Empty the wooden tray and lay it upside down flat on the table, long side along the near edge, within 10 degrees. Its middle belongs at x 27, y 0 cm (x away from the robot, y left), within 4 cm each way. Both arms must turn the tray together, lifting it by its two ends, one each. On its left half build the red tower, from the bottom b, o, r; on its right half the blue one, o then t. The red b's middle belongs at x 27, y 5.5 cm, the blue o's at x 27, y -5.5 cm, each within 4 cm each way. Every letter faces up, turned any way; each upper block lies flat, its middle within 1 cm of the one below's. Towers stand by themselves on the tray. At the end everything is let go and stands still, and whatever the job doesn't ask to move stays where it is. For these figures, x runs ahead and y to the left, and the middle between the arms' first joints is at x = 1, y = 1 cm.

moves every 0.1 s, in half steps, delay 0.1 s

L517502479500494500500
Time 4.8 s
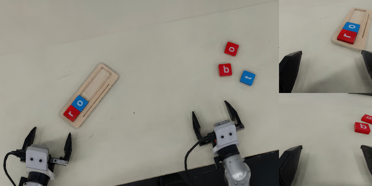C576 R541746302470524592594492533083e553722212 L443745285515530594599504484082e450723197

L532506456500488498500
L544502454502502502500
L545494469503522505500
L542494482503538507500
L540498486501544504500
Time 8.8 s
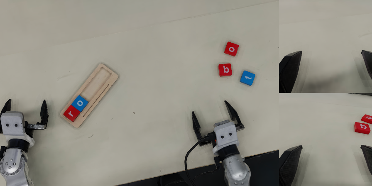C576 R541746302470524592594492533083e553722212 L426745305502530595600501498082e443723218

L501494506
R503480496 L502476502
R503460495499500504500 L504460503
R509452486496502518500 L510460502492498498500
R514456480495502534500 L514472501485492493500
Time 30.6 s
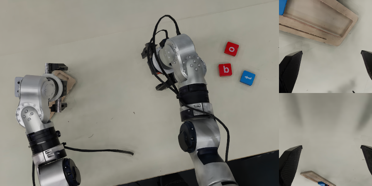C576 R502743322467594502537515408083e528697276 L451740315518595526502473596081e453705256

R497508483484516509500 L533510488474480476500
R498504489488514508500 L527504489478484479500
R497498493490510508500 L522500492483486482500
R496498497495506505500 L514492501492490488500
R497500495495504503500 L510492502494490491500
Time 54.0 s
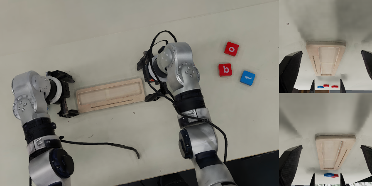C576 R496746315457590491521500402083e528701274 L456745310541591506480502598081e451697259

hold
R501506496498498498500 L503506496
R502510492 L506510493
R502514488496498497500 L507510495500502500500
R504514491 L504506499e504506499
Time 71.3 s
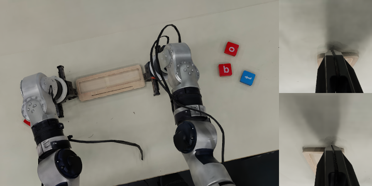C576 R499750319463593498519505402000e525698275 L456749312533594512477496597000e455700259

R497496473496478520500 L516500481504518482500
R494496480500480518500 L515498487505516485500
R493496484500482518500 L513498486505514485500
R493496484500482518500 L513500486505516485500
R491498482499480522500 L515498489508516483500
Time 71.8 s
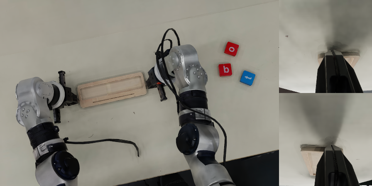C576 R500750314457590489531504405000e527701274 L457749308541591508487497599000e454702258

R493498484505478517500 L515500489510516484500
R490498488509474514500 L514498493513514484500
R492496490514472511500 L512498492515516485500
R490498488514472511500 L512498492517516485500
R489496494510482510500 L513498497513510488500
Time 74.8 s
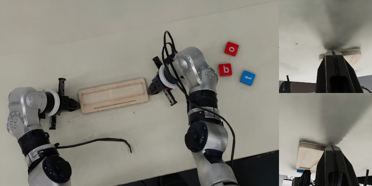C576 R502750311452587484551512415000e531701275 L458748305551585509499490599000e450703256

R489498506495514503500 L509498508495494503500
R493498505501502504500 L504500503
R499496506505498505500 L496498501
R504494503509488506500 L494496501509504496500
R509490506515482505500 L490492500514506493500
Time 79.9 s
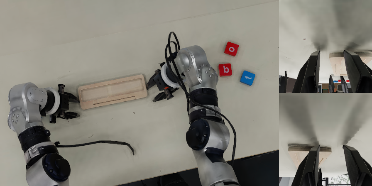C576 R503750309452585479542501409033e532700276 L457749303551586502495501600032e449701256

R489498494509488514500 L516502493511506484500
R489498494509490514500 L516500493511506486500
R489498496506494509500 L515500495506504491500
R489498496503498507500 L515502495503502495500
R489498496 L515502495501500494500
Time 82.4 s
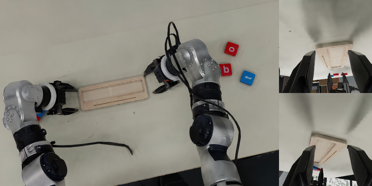C576 R501745315450586488544513411049e533696277 L457744308552585510492493599048e448699257

R508504512487540485530e466528485 L486502509485476515530
R514502509485542485521 L486504507483476515520
R523500509490532488512 L485502505489482512511
R521500508495520493500 L480502500493486507500e505496503
R517498508501510496500 L482500500499492504500
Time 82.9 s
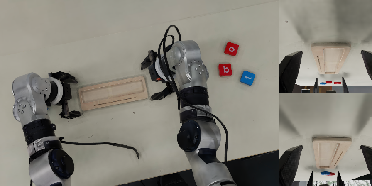C576 R499746316454588489525501403082e527699276 L458745309545589507482501598081e451698259

R515498507500508498500 L484500501500494502500
R515498507501506496500 L483496503501496504500
R515498507501506496500 L484498501499494504500
R511498504 L489498502
R507498504 L492500500
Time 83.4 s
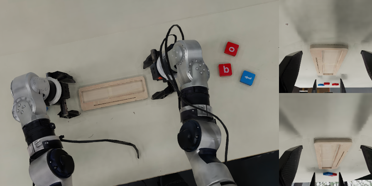C576 R501746316455589490523500403082e527699276 L456745310543590508480501598081e452698259

R504498501 L496502497
L496502497
hold
hold
hold
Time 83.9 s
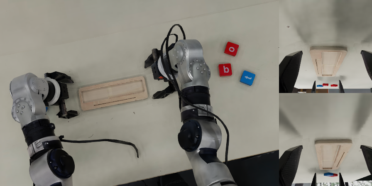C576 R501746317456589490522500402082e527698276 L455745310542590508479501598081e452698259

R493504496 L510502500500502500500
R485506493500502498500 L518504502
R482508490501502496500 L522506503500502502500
R488508489 L512504500
R496512491 L508508500
R498516491 L502512498
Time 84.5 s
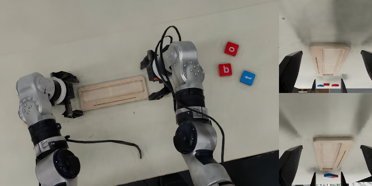C576 R499746316457590491521500402082e525699275 L459746310543590508480501598081e454700259

R498514491 L502512498
R499512496 L505514497
R499516496502500500500 L503516496
R499516494 L500512498
R499510496 L502508498
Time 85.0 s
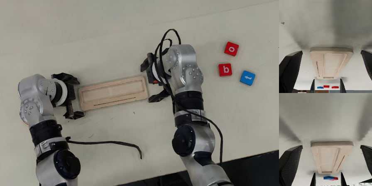C576 R499749315457590491521500402082e525701274 L459748310543590507479502598081e454700259

hold
R496504497500500500460 L500502500500502502460
R496504497500500500460 L500502500500502502460
R499504496500500500473 L500502500500502502473
R499504496500500500480 L500500500500502502480
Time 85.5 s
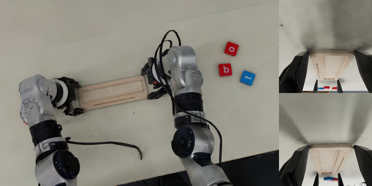C576 R499749315457590492521501402062e524702273 L459749310542590508479501598062e454700259

R498504498500500500480 L500500498500502500480
R498504498498498500480 L500500498500502500480
R498504498
R501504496
R501504496
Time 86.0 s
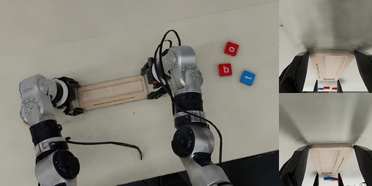C576 R498749315457590492521501402062e525702273 L459749310542591508479501598062e454700259

R501504496
R501504496
R501504496
R501504496
R501504496
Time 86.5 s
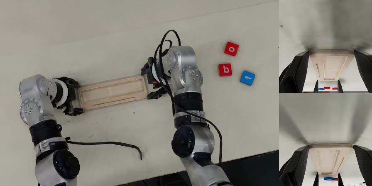C576 R498749315457590492521501402062e524702273 L459749310542591508480501598062e454700259

R496488518516500499490 L496484522515500507490
R492472539533500499490 L491470543528498512490
R491464555547502500490 L484462556541498517490
R486462558549500502490 L484462558546496516490
R482462556550500504490 L483468554546496514490
R483462552550500504490 L481468551548496514490
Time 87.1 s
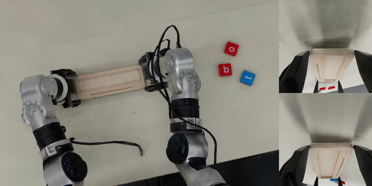C576 R496746322457589514520524405062e522705270 L457744317534590527481478596062e457704257

R484464548552502507490 L480470547549496512490
R484464546552500507490 L482468545549496512490
R485464542551500509490 L483468541549498508490
R486466538551498511490 L484470538550500506490
R487466532551496513490 L485472532550500504490
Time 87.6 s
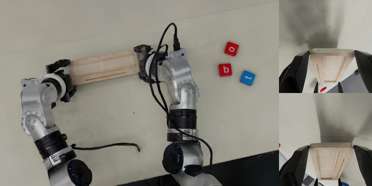C576 R493743331453577543517556419062e520710265 L454739324526579556484447583062e459710254

R488466528552496515490 L486472528552500505490
R490466520552494515490 L487472522552500505490
R493468515550492516490 L490472516552502505490
R496468509550490516490 L494472511551504502490
R499468506550490516490 L496474507551504502490
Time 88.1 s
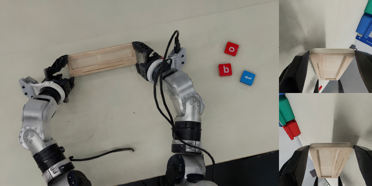C576 R492740335446556563513579440062e522716260 L453737327525559577489423563062e458715249

R504470499550490514490 L500476500551506502490
R508472491550490514490 L503476495552504505490
R511474484550488514490 L507478485550508504490
R515474479548486514490 L510476480550508504490
R514472472548484514490 L512474474548512504490
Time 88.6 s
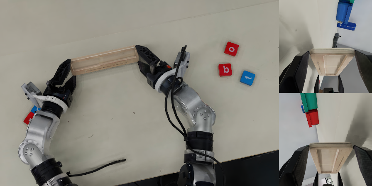C576 R494737333436523573506597475062e530721255 L455734324531526591496404529062e456720241

R515476466546482514490 L510476469548512506490
R516472462545480511490 L511472466547514508490
R520474461543480509490 L516474464545516507490
R521474457543480509490 L516474460543518509490
R521474457542478507490 L517474457543520509490
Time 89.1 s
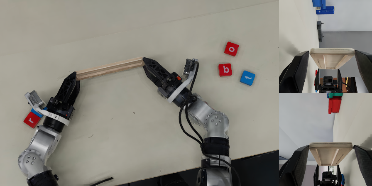C576 R498733326425493566498600509062e539723252 L459730316542497591503400496062e452723235

R520476455542476505490 L516476454543520511490
R520478453542476503490 L516476454542520513490
R518482451541476500490 L516480452540522514490
R519484449541476500490 L516482450540522516490
R518488451540476496490 L516488450539524518490
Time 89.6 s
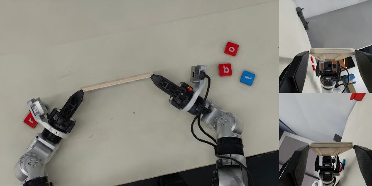C576 R502729316415473546492592538062e548722253 L463726306558477578509406466062e447722231

R518492451540476496490 L516492450537524520490
R518496455540476492490 L516496452536524522490
R518498455540474492490 L516496452536524524490
R515500458539476488490 L514500454534524525490
R515502458539476488490 L512502453533524527490
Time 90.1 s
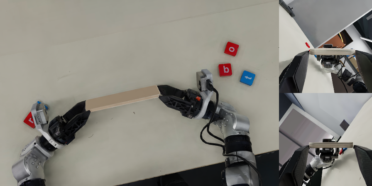C576 R506728306407468521487579560063e552719254 L467727295576472559515419443062e444721230

R512504460540476486490 L511506455533524527490
R514508464542478484490 L510510459535522530490
R513510468541478482490 L508512463532522531490
R512512472541478482490 L507512467532522533490
R509514477539480481490 L506514473532522535490
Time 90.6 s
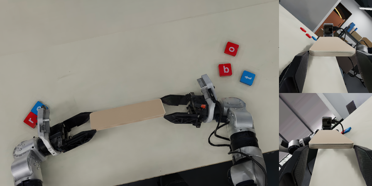C576 R509732297402480494483562577063e556716257 L470730287590480539518436425062e441719230

R506516481541482482490 L505516475529520537490e479482504
R505520485539484481490 L503520478529518537490
R506520489541486480490 L504520482530516535490
R507522495541488480490 L502524488531516537490
R504524499543488478490 L500528492531516539490
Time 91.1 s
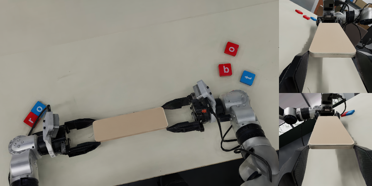C576 R510737292403501477480543588062e560710261 L471736282597501523521455413062e438717231

R503526505544490476490 L499530496533512539490
R503528505544492476490 L498532498531512539490e484484501
R502528509543494478490 L496530499531508537490e482484498
R502524511539496481490 L496526501528506532490
R504520511534498485490 L499518504526504524490
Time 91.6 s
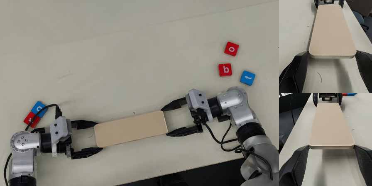C576 R511745292407526473478522595063e560709261 L471745281595527516523478405062e436714231

R502512511527498489490 L495514503523504519490
R500508510524500493490 L493512503519502516490
R500506510522500494490 L493512503518502514490
R501506513522500494490 L495510503518502514490
R501508513522500494490 L495510505518500514490e491492496
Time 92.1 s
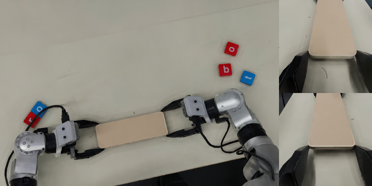C576 R511750292411539476478508597062e561709261 L471749281591538518523492403062e435714231

R502502511517502497490 L495504503514500509490e491492496
R502498509510502500490 L496500499509502504490
R503494507 L496498499
R503494507 L496498499
R503494507 L496498499
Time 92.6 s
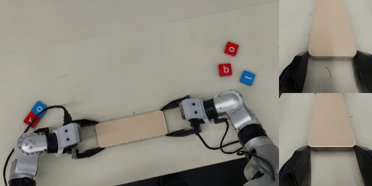C576 R511751293412543479477501597062e562709261 L471751282588542520523500403062e434713230

R503494507 L496498497
R503494507 L496498497
R503494505 L495498497
R501496504 L495498497
R501496504 L495498497
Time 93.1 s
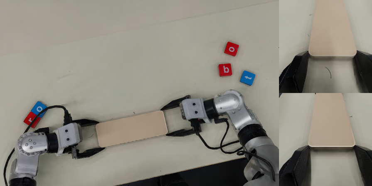C576 R511751293412543479477501597062e562709261 L471751282589541521523500403062e434713231

R501498504 L495498497
R501498504 L496498499
R503498505 L496498499
R503498505
R503498505500502500522 L498498500500500500521
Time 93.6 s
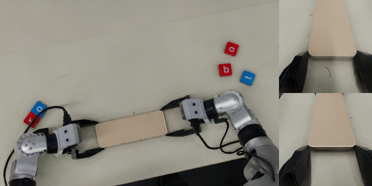C576 R511751293412542479477501597062e562709261 L471751282589541521523500403062e434713230

R503500505500502500522 L498500500500500500521
R501500504500502500517 L497498505500496500517
L500498508
R496498499 L501498506
R496498499 L501498504
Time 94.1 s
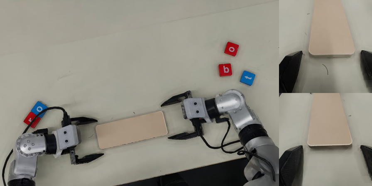C576 R512751294412543480478501598082e562708260 L470751281589542519521500402081e434713230

hold
R510476502500504500500 L486474499500498500500
R525454505498510498500 L472450496500494502500
R532450511497518495500 L461444502497486505500
R525458515495522497500 L461452510494480507500
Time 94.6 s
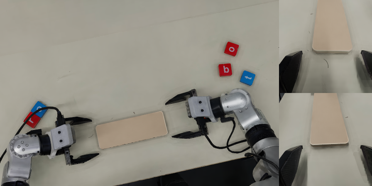C576 R515747294412545483481501598082e566705259 L466747281587544522525499403081e431710228

R522474521495530497500 L455468521492470511493
R525482526493538494500 L448480526491464514493
R527490528493542493495 L445488529490460516490
R526492530493544493495 L443490529490460518493
R528494532494544491494 L441492529488458518491
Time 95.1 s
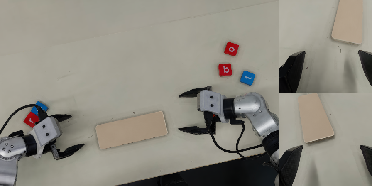C576 R522742298413549502506506600079e574698254 L456742285575555537547496412072e425704223

R530494533494544491500 L441492529488458518494
R532494533494544491500 L443494529488458518492
R532496533494544491500 L443494529490458518494
R534496534494544491494 L439496528492464517495
R534496532494544491494 L431500529493468515500
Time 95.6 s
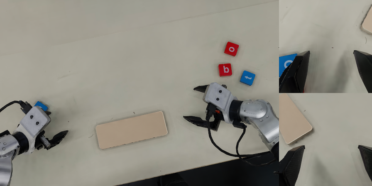C576 R528742304421556527538510592074e578693251 L445742290553568550572496430060e423700223

R534496532492544490494 L422508533493470515500
R534494532492544490500 L412520531491468514500
R524496521495530493500 L439518518494478511500
R527496520496530491500 L464510507496488507500
R532498525496534491500 L485500503
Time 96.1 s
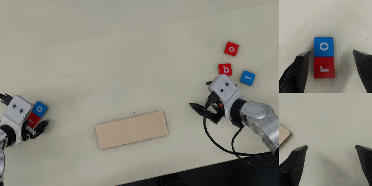C576 R534742310434562543562511578068e580689249 L433744295537575555584498445058e424699227

R537498528494542489494 L491496504
R537498528494544489494 L493494505
R535496528494544489494 L495492505
R535496528494544489500 L495494505
R537498528494542489500 L495494505
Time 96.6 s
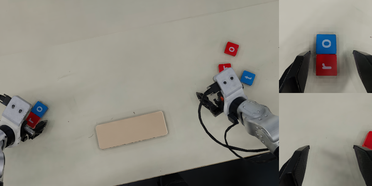C576 R540742314453568556582509557062e580688250 L431745295535576554584499446058e424699227

R537500526494538491500 L497496504
R543504529494536491500
R547506530496534491500
R543508527496530491500
R535506519497522493500
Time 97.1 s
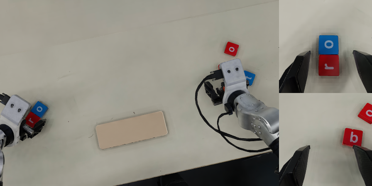C576 R547743319475574563595506531061e578690252 L431744295535576555585500447058e424699227

R529504518499518494500
R528504514499516494500
R525504515499516494500
R526506514497516493500
R524506513497514495500
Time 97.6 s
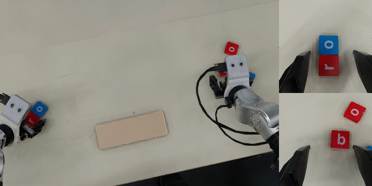C576 R551744323485576564598503519061e577692254 L431744295535576555585500447058e424699227

R524506511499514496500
R521504508499512496500e494516501
R515500505501508496500e496514499
R513494507503504496500
R517492508503504495500
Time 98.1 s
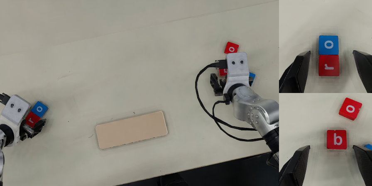C576 R552745323490577563599503513061e575695255 L431744295535576555585500447058e424699227

R513494507
R513494505
R507496506
R505498503
R504500501
